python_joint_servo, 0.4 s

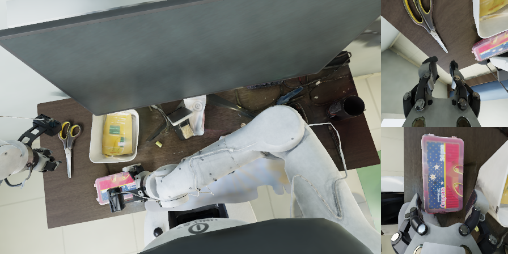R joints -11 -91 -31 -95 -26 17 29, 232 203 34, 11 63 -77, 98 4 18, 110. L joints 5 -10 4 -105 8 -9 -73, 343 408 143, 0 0 -100, -57 -82 0, 27. Camera 218 -3 902, 19 -4 -98, -20 -98 0
right.servo_j([-0.185, -1.580, -0.542, -1.651, -0.461, 0.305, 0.500])
right.gripper.move(0.110)
left.servo_j([0.081, -0.182, 0.067, -1.839, 0.139, -0.163, -1.279])
left.gripper.move(0.027)

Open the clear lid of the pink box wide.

right.servo_j([-0.169, -1.561, -0.520, -1.687, -0.448, 0.305, 0.548])
right.gripper.move(0.111)
left.gripper.move(0.028)
